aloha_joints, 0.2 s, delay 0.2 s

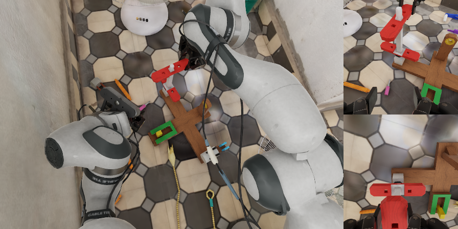R joints 8 40 -7 -68 21 103 69, 722 -89 248, -8 27 -96, -95 -30 -1, 41. L joints 13 -6 -13 -139 -67 145 102, 563 133 271, 45 -51 -73, -75 -66 0, 60. Camera 308 115 1003, 27 -14 -95, -21 -97 8
[0.219, -0.113, -0.225, -2.434, -1.176, 2.530, 1.775, 0.67, 0.147, 0.700, -0.124, -1.181, 0.373, 1.795, 1.209, 0.45]

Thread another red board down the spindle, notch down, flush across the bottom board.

[0.219, -0.113, -0.225, -2.434, -1.176, 2.530, 1.775, 0.67, 0.149, 0.702, -0.124, -1.198, 0.375, 1.816, 1.201, 0.01]
